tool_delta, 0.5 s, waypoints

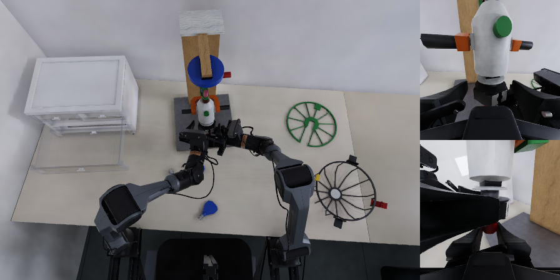R 12 937 404, -95 14 28, 31 24 92, 28. L 2 882 412, 21 25 95, 97 -13 -18, 91. Camera 1088, 2 93 37, 100 -2 0

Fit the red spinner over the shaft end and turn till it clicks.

R500500500500500500472 L488504500499496502496
